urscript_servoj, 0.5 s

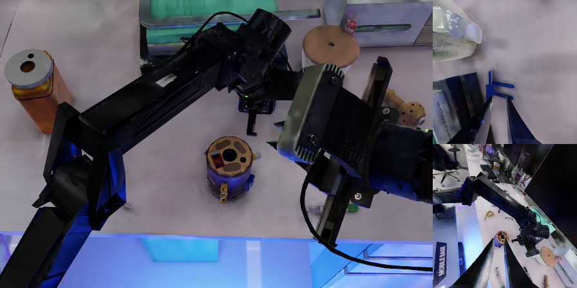R joints 44 59 71 -40 -14 -28, 212 -61 315, 48 74 -48, 88 -37 31, 17. L joints -37 149 134 -46 -2 62, 466 -81 24, 35 -30 -89, -91 13 -40, 17. Camera 6 3 682, 48 1 -88, 0 -100 -1
servoj([0.7636, 1.0248, 1.2318, -0.6981, -0.2380, -0.4921]) # right
rq_move(205) # right
servoj([-0.6513, 2.5924, 2.3324, -0.8056, -0.0390, 1.0891]) # left
rq_move(206) # left

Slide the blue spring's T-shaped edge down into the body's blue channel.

rq_move(208) # right
servoj([-0.6495, 2.5716, 2.3479, -0.8181, -0.0358, 1.0902]) # left
rq_move(181) # left
